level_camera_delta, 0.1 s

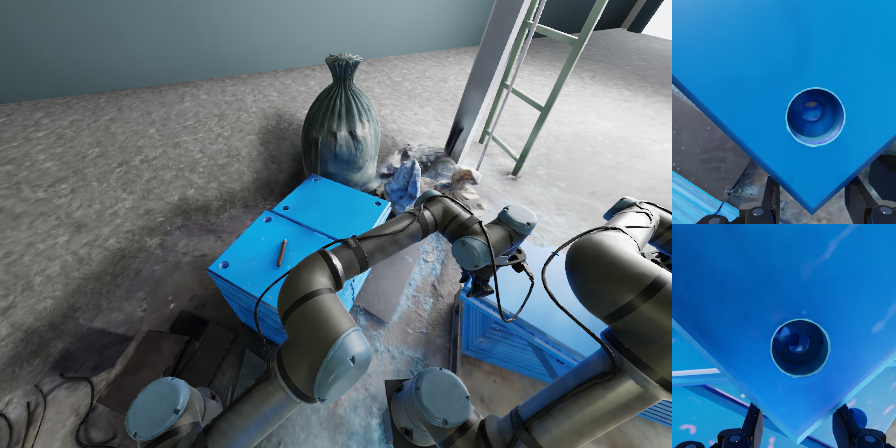R 912 754 419, -2 100 -1, -11 1 99, 49. L 413 748 431, 1 100 0, 12 -1 -99, 46. Camera 1236, 1 73 68, 100 -1 0

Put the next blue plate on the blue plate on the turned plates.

R500500499500500500471 L506497497500500498468
